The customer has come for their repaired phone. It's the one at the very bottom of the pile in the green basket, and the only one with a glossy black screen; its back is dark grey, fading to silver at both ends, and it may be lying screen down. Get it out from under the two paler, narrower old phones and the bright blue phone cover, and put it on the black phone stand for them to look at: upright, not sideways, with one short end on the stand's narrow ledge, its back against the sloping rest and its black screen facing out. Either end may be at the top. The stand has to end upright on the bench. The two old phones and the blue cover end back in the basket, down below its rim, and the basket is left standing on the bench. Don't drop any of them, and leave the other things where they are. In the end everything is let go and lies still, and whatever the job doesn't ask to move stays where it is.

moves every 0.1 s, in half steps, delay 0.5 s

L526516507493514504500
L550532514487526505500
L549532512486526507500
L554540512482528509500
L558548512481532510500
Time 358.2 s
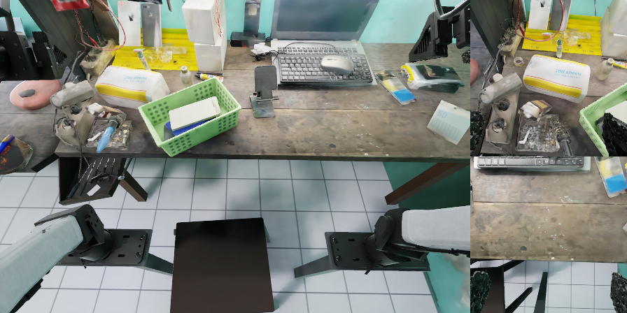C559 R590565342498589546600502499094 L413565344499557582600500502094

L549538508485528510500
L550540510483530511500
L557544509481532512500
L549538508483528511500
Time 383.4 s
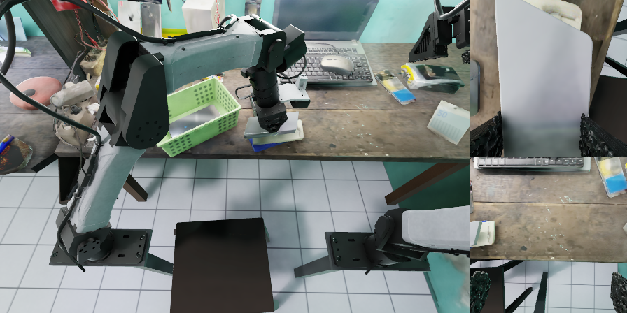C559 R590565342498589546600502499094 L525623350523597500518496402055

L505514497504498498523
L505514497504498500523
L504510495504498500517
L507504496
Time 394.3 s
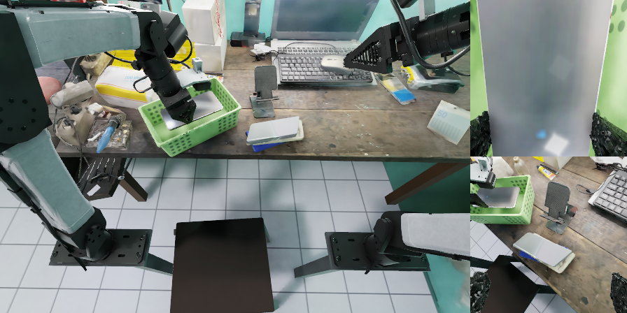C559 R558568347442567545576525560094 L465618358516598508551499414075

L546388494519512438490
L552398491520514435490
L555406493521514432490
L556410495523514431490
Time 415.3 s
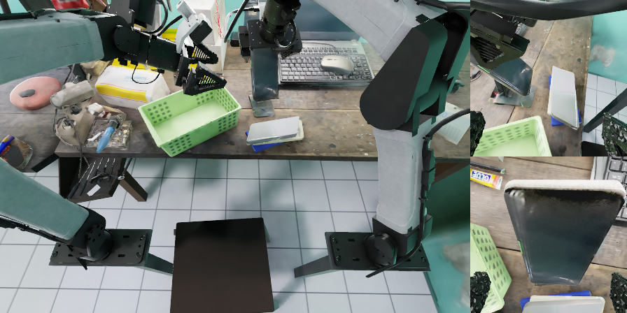C559 R520594380494593537599501514094 L494586357585549516523492403093

R562446463506486506500 L520542487495500537500
R563450460506484506500 L522544486494500540500
R577450448506482506500 L538544482495502541500
R561444457508484507500 L526540482495502534500
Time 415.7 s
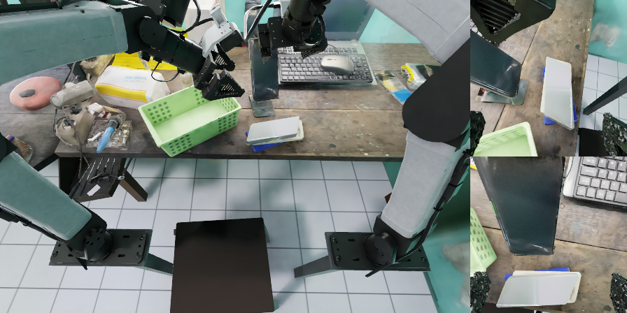C559 R534587372496593538599498514094 L504589354577563513521495402093

R562440458511484508500 L520544483494500535500
R561446457509482509500 L519546488492496540500
R572452448506480508500 L532548488493498542500
R555454455506484508500 L520544483492498536500
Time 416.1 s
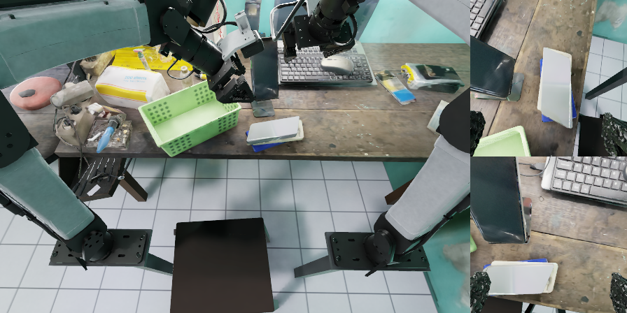C559 R543585371496592538599498517094 L509592353569572512520497402093

R550450453508482507500 L509550484490498537500
R553452450508480507500 L506552490491496539500
R560454446506478508500 L516552496492496540500
R550456449506482506500 L509552486492498536500
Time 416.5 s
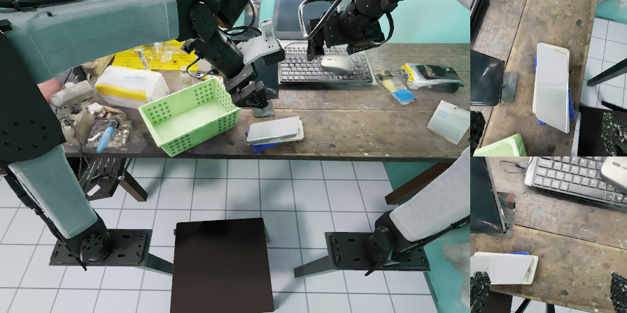C559 R557581368494591541598498519094 L518595351558581510518500402093

R534460448506482506500 L498550483490498532500
R521468446501480506500 L486542487491498530500
R520470444502482508500 L490536494493498526500
R522470443501484506500 L493536490494498523500
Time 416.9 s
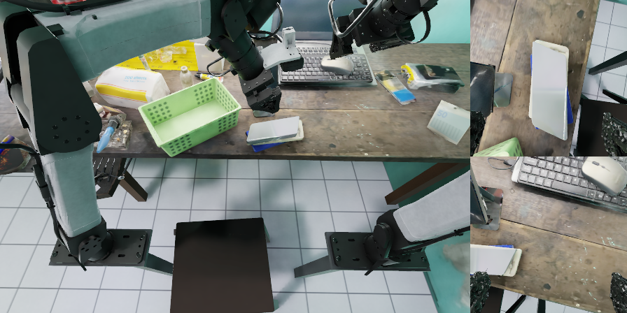C559 R568577366491589544597498522094 L523598351548587509518501402093

R513470443499486507500 L493538486492498524500
R502470444499486507500 L492536484493500522500
R499472446499486507500 L492532489495500521500
R498470449500488509500 L489532488494500519500
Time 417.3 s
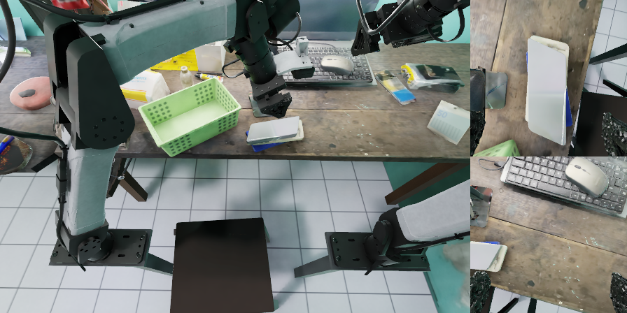C559 R576575365490588547597497526094 L526602351540591508518500402093

R500468448500488509500 L492530489494500519500
R500468448500490509500 L492532489494500519500
R492468450500490509500 L491532487494500519500
R485468454502490508500 L488530486493500517500
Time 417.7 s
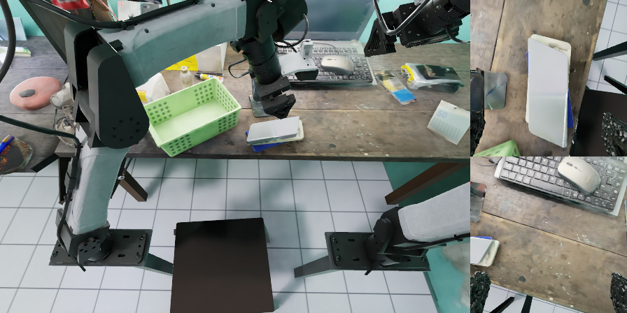C559 R580574363489587547596497527094 L527603351537593507518500402093

R481466456502490508500 L486528487495500516500
R481468456502492508500 L486526487494500514500
R483468455502492508500 L487526489496500514500
R483468455502492508500 L490522489498500513500
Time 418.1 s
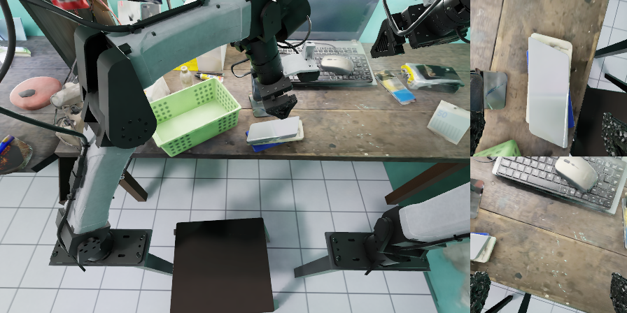C559 R584575362488588547596498529094 L527604352534594507518500402093

R486472460501494506500 L494516492497500508500
R490484472497496504500 L495508496
R493496486
R498500496
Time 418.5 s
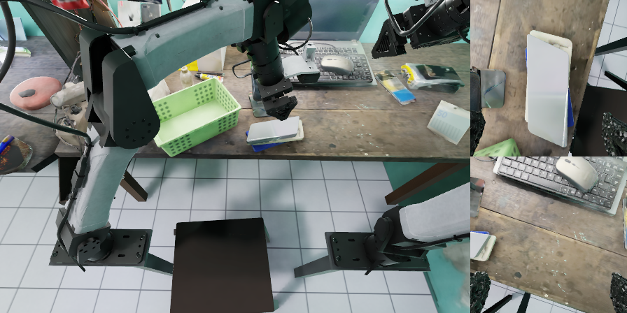C559 R583574362487587547595498530094 L527605351532594506518500402093

hold
R501500506
R501502506
R501504506
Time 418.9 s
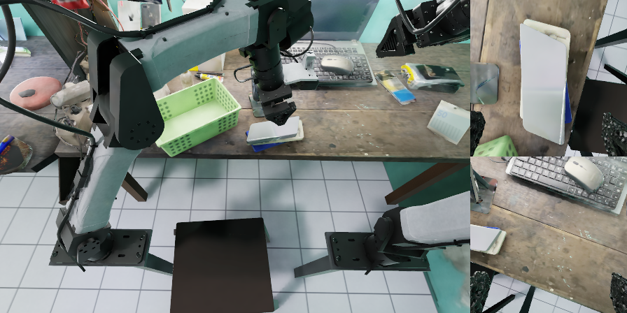C559 R581570356483587547594500533094 L526608350528596505518500402093

R501504506
R501504506
R503504505
R502502504
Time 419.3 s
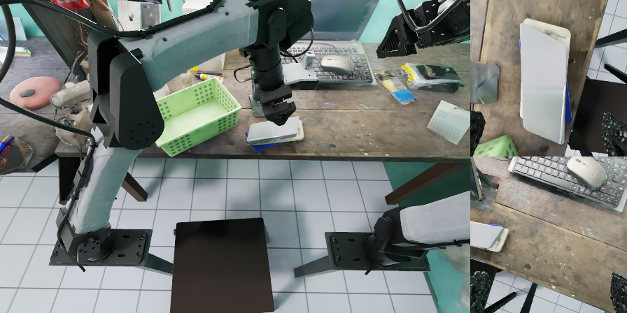C559 R581570356483587547594501533094 L526608350528596505518500402093

hold
hold
hold
L505528502500500500496
L511556503
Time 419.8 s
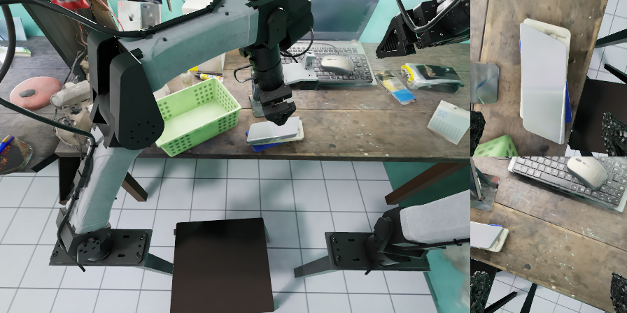C559 R581570356483587546594501533094 L526608350528596505518500402093

L514580504
L518588509
L523584513504500495500
L525580514504500495500
L522560511504500495500
L518554509
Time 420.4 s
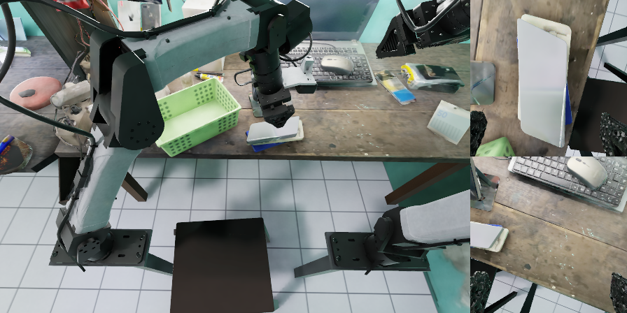C559 R581570356483587546594501533094 L525614349526597503518498402090

L512550505
L511552503
L508550503
L508544503
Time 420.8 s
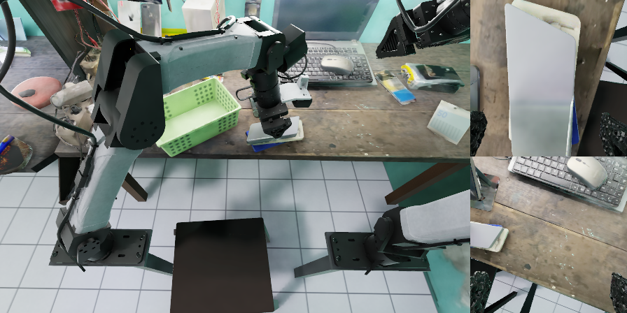C559 R581570356483587546594501533094 L527624350526596503519498402090

L507540501
L504540500
L501542497
L500544496
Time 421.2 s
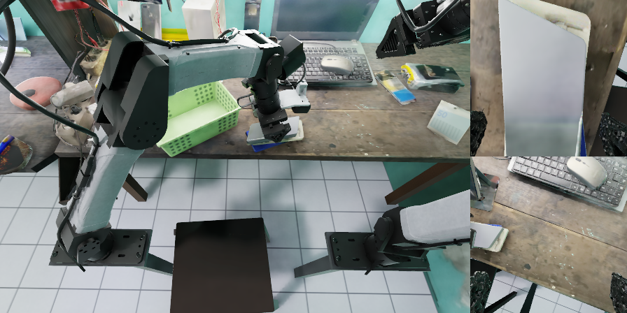C559 R581570356483587546594501533094 L528628351528596504519499402090

L500540496
L502532499
L504526500
L504524498
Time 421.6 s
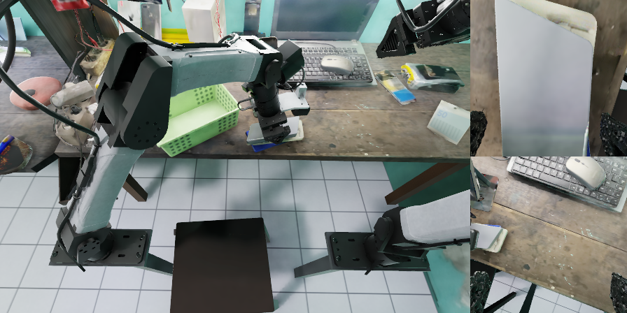C559 R581570357483587547594500533094 L528631351528596504519499402090

L501524497
L501526497
L501522497
L501516497
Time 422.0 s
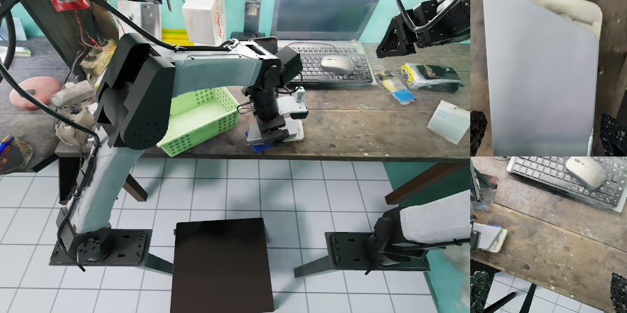C559 R581570357483587547594500533094 L528633351528596504519499402090

L502506499
L501502497
L500502496
L500502496
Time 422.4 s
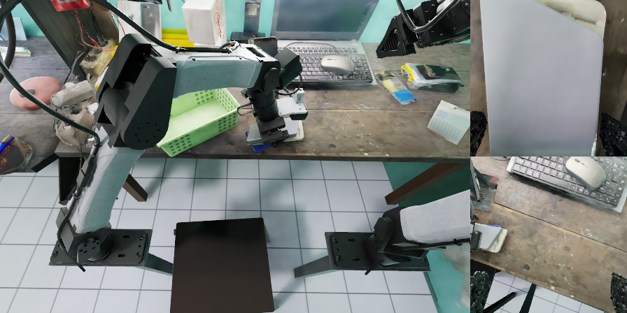C559 R581570357483587547594500533094 L528635351528596504519499402090

L500502496
L500502496
L500502496
L500502496
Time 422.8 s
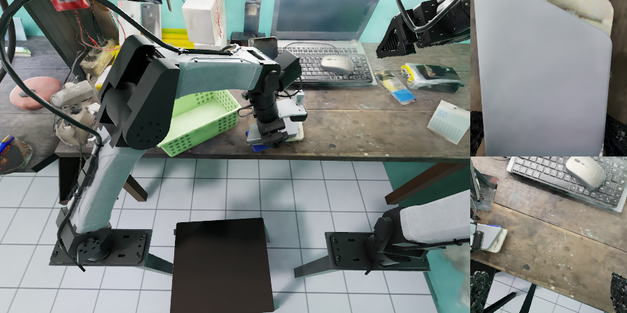C559 R581570357483587547594500533094 L528636351528596505519500402090

L500502496
L500502496
L500502496
L500502496
L498500496
L498498496
L500498496498500501493
L500498496498500501493
L498498496498500501486
L498498496498502501486
L498498496498502501486
L496498497498500501486
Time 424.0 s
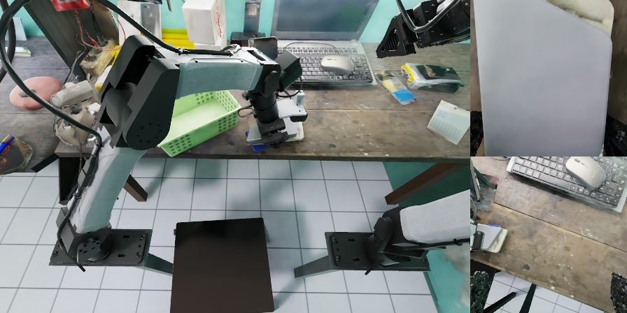C559 R581570357483587547594500533094 L528636351528596505519500402089

L496498500498500501486
L496498500498500501486
L498498501500500500493
L498498501500500500493
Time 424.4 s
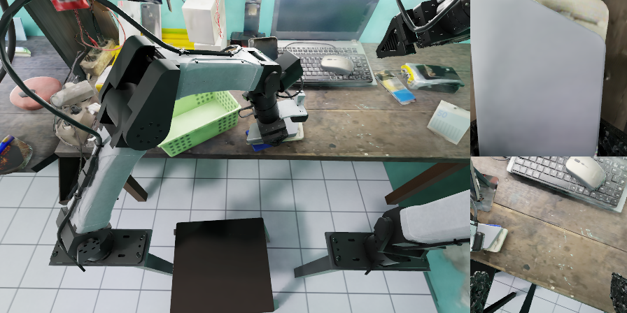C559 R581570357483587547594500533094 L528636350528596505518500402070

L498498501500500500493
hold
hold
hold
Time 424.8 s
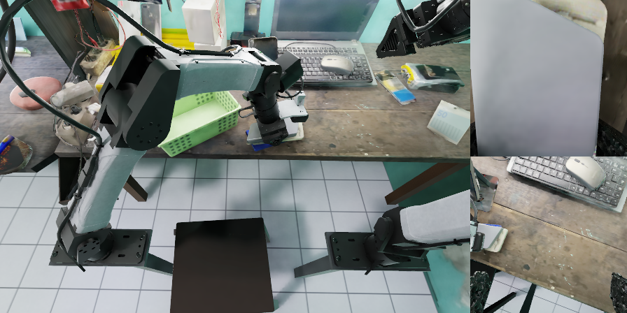C559 R581570357483587547594500533094 L528636350528596505518500402069

L498462501
L498426501
L498392501
L506362506
L514346513506500490490
L507344510506500490490
L478374509505496493490
L446408508503492496490
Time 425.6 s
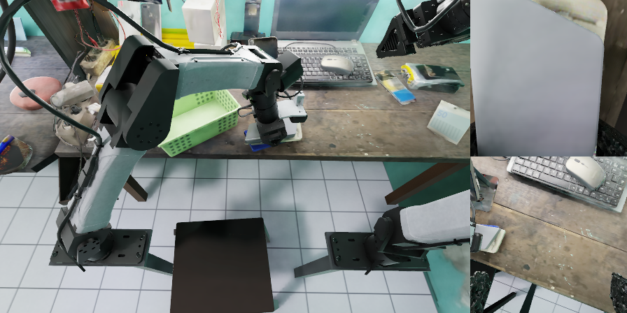C559 R581570357483587547594500533094 L526632348523597502519497402069

L434432508501492497490
L419424518505488493490
L417408528512486485490
L419400531518486479490
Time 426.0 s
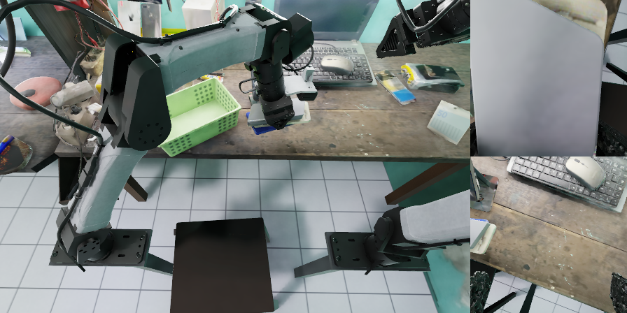C559 R581570357483587547594500533094 L528612351527596505519500402069

L457404534521492475490
L463414538524494476490
L462428538524494476490
L441434534521492480490
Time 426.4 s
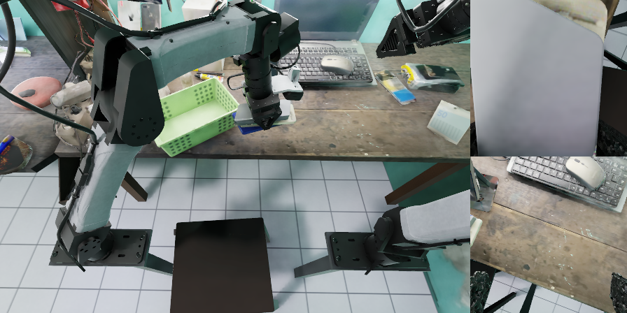C559 R581570357483587547594500533094 L514616349516599497526493404069

L455428535523494479490
L457422543525492478490
L454424542527494479490
L439430539524492481490
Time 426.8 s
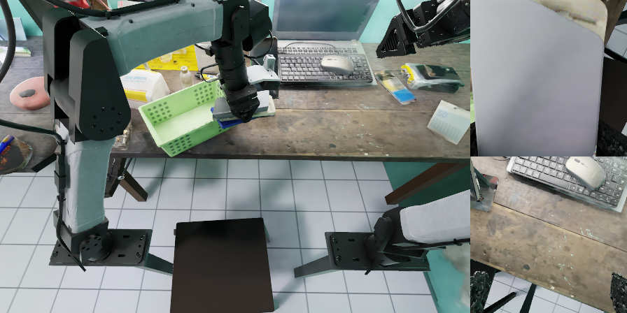C559 R581570357483587547594500533094 L503613351518598499532493405069

L453432536523494483490
L452432537525494482490
L449436536525494482490
L434438533523492483490
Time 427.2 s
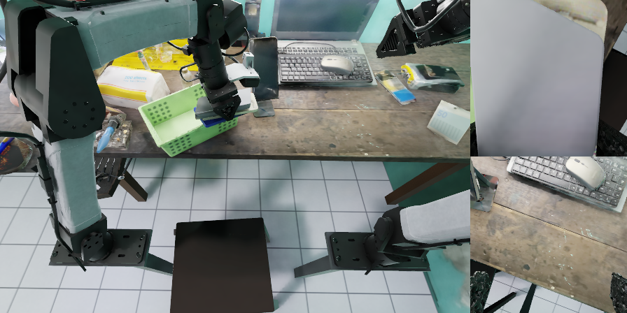C559 R581570357483587547594500533094 L492612354518598500538493408069

L452436534524494485490
L462460536527496486490
L469486532527498486490
L476492526525500487490
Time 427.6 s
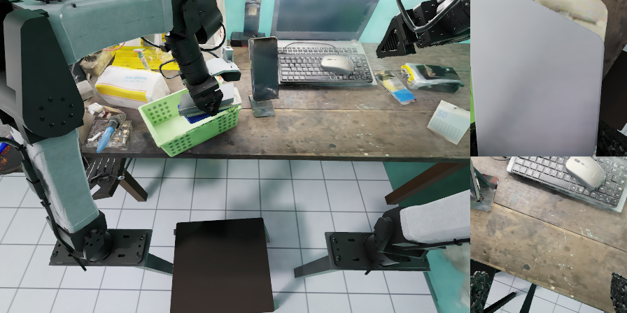C559 R581570357483587547594500533094 L481612356519598501544493410069

L486502534525500487490
L504508541530502484490
L514500540531504486490
L516510539528504485490
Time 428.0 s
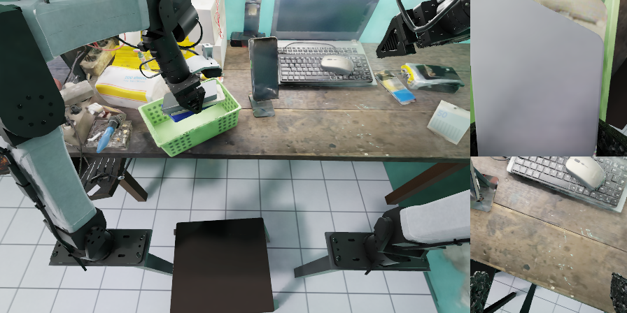C559 R581570357483587547594500533094 L472614357519598502549492413069

L517516545531502486490
L519512544529502487490
L515516542525502487490
L518518547525502487490
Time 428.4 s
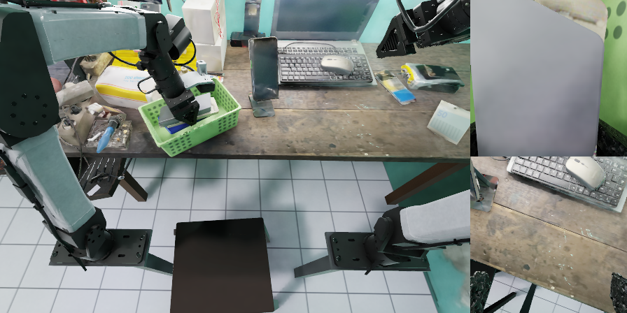C559 R581570357483587547594500533094 L468623356519598501550491414069

L517520545521502489490
L514518540519502490490
L511510533516502492490
L506508524512502493490
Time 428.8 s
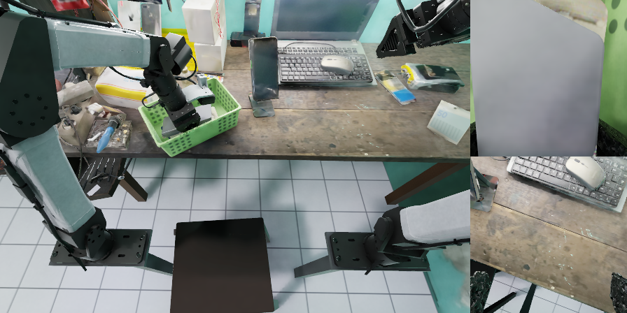C559 R581570357483587547594500533094 L468631355520598504550493413069

L505508522512502493514
L505506522512502493512
L505506522512502496509
L500508518508502498500
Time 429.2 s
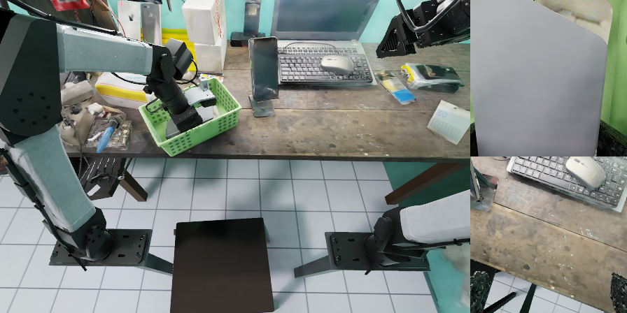C559 R581570357483587547594500533094 L469634358523597508549496413068

L499506514508502498500
L499506514506502499500
L492464502
L486422491
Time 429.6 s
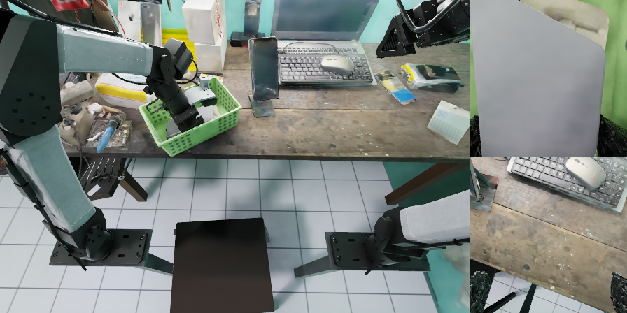C559 R581570357483587547594500533094 L470634359524596510549496413079

L487380489
L490340494506500499500
L497354506512500496500
L490354498510500497500
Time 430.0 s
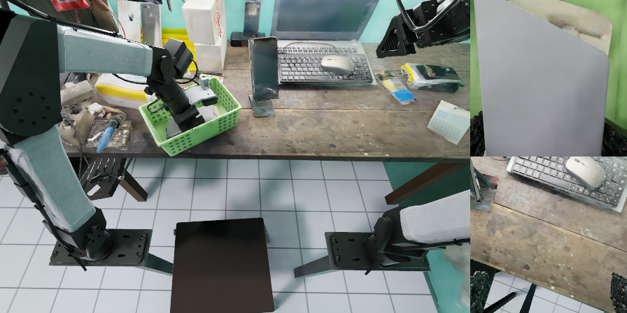C559 R581570357483587547594500533094 L470634359525596511548498413079

L482358483
L470342477
L463326472
L466366466
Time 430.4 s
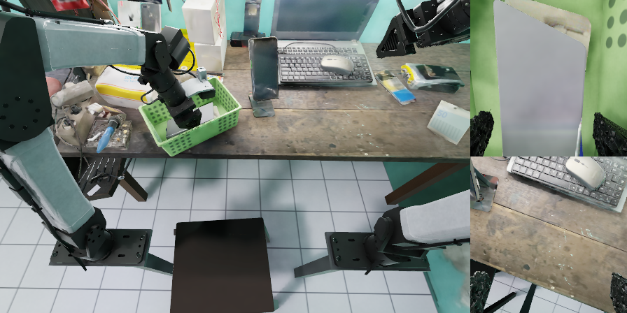C559 R581570357483587547594500533094 L469624359525596511548498412079

L477410465
L485448467
L491458480
L495456487505502497500
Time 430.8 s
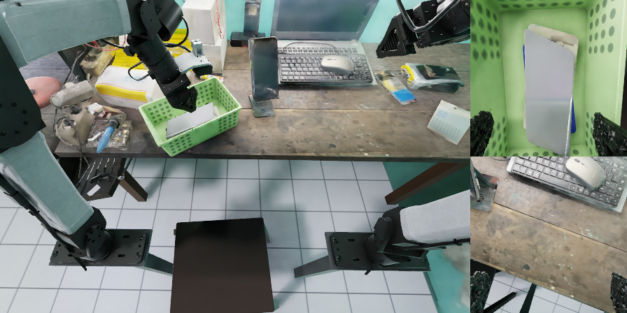C559 R581570357483587547594500533094 L467605361525596513549499413079

L498456492507500496500
L497458495509500495500
L498466496509500495500
L499478498505500497500
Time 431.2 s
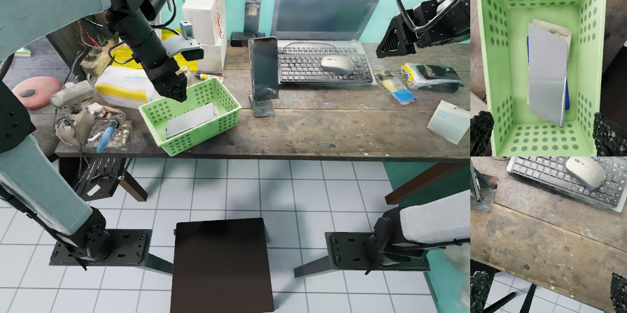C559 R581570357483587547594500533094 L465599357523597510549498413079

L501494502
L502504504
L501506502
L501506502
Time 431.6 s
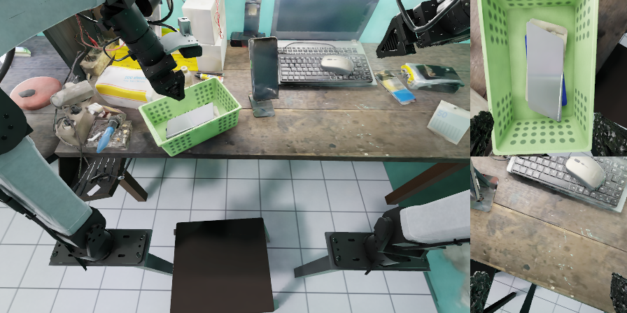C559 R581570357483587547595500533094 L464594356525596513548499412080

L501506502
L501506502
L501506502
L501506502
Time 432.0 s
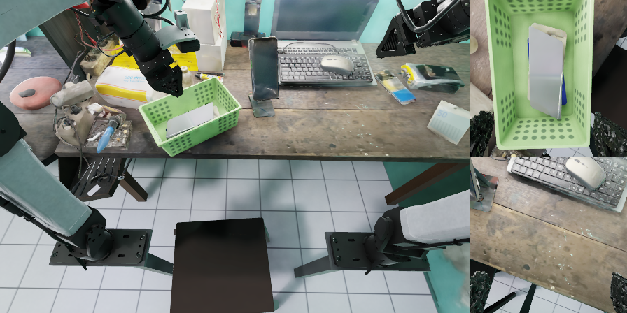C559 R581570357483587547595500533094 L464592356526596514548500412080

L501506502
L501506502
L501506502
L501506502
L501506502
L501506502
L501506502
L500504500
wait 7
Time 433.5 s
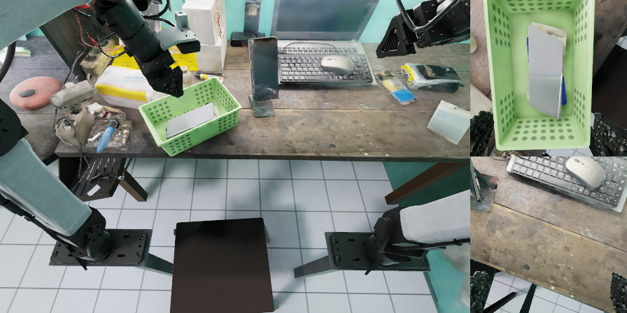C559 R581570357483587547595500533094 L464593356525596513548499412080

hold
hold
hold
hold
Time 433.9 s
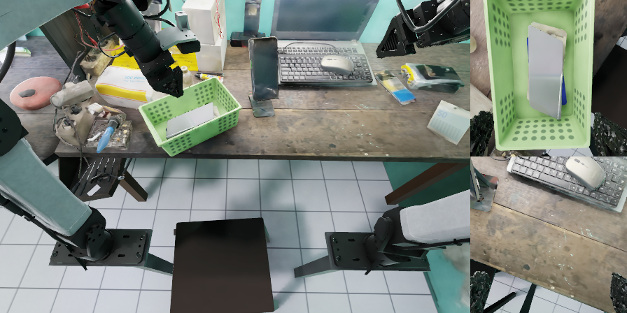C559 R581570357483587547595500533094 L464593356525596513548499412080

hold
hold
hold
hold
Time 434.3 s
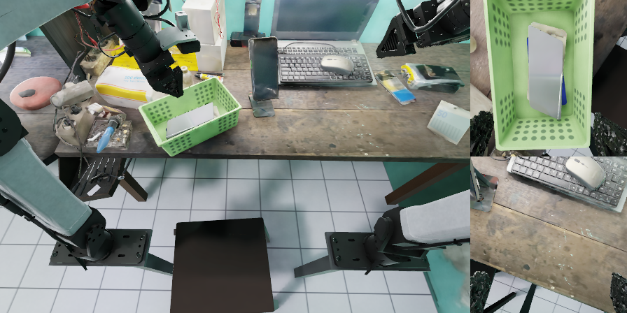C559 R581570357483587547595500533094 L464593356525596513548499412080

done
